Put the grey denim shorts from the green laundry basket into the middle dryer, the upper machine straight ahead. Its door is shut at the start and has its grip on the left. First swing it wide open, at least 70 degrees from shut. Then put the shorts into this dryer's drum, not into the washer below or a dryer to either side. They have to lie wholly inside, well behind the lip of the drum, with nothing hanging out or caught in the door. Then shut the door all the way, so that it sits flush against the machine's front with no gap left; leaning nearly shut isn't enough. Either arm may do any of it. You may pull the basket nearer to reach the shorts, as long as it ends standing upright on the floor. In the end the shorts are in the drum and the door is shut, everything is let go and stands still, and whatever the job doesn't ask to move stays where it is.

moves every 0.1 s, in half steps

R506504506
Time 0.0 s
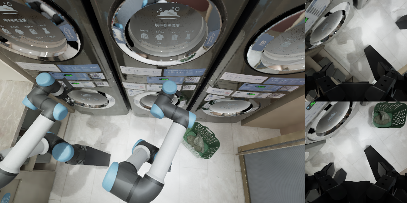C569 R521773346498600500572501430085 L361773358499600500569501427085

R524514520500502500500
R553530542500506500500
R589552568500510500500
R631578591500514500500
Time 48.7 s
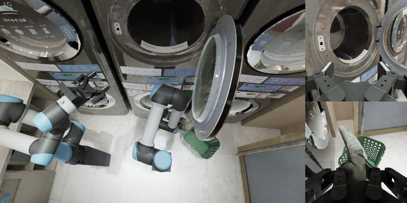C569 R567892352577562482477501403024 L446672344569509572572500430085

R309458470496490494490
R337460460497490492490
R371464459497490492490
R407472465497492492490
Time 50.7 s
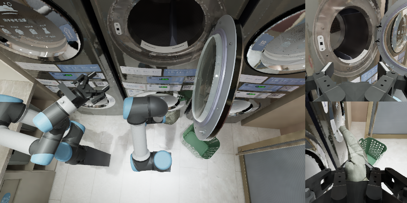C569 R527857360579561498498499400024 L446672344569509572572500430085

R414264532499462510490
R413256510499462510490
R415254486499460510490
R421260462499460510490
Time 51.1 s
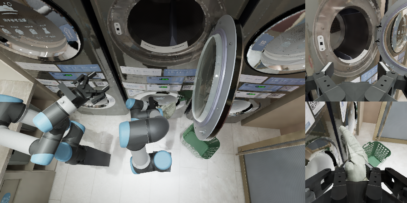C569 R517828363576565510514499401024 L446672344569509572572500430085

R428270441499460510490
R438286424499462510490
R447308412499464508490
R457330407501466508490
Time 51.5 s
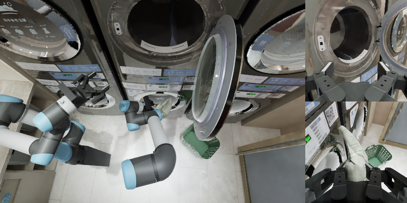C569 R509802354571568521530499405024 L446672344569509572572500430085

R467356406500470506490
R476382414500474506490
R483408427500478504490
R488434447500484504490
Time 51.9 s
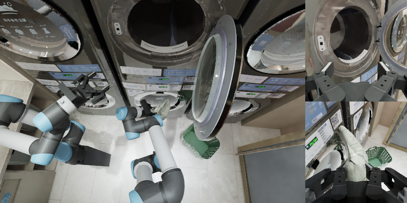C569 R505787344566569529541500409024 L446672344569509572572500430085

R494458466500490502490
R497476482500494502490
R497486492
R498492498
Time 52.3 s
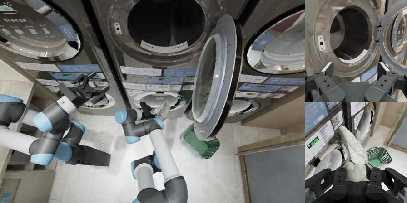C569 R505783340565569531544500410024 L446672344569509572572500430085

R498496500
R498496502
R498498502
R498498504
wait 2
R500496504
R499484510500496502490
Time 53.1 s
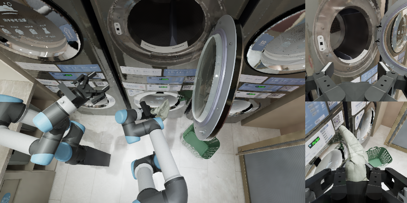C569 R505783341564570532544500410024 L446672344569509572572500430085

R496464522502492504490
R493440537505486508490
R492410551509480509490
R491380563511472509490
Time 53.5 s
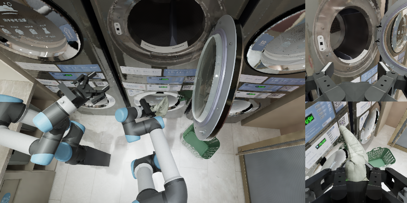C569 R504776345561571536549503413024 L446672344569509572572500430085

R491350571515466509490
R493320573519460507490
R497292572524454502490
R501266566528452498490
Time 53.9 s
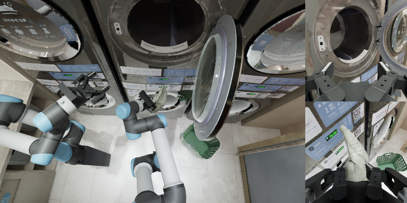C569 R502756353551570550562510422024 L446672344569509572572500430085

R504244556533448490490
R507298538527460490490
R508286525531460484490
R511276511532460478490
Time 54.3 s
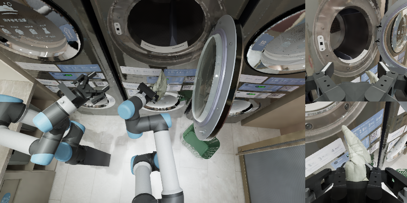C569 R503729359542561567576516438024 L446672344569509572572500430085

R512252497538460471490
R513236483539460463490
R511294481532470470490
R512298469532472468490
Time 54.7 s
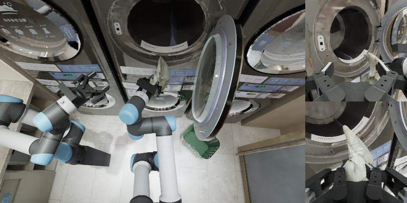C569 R504700359537545582587514453024 L446672344569509572572500430085

R509308459532476466490
R508310451531478464490
R506322447529482464490
R504348450526486466490
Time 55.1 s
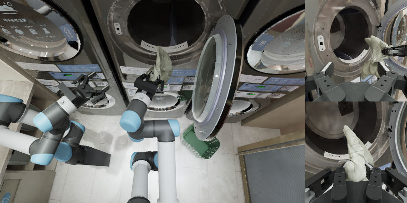C569 R505678354533529590593506463024 L446672344569509572572500430085

R503388460520490474490
R502428472513494483490
R503458482509496491490
R503478490506498496490
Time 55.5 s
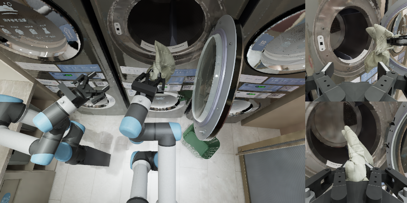C569 R505668350532520592594500467024 L446672344569509572572500430085

R502490494
R502494496
R502498498
hold
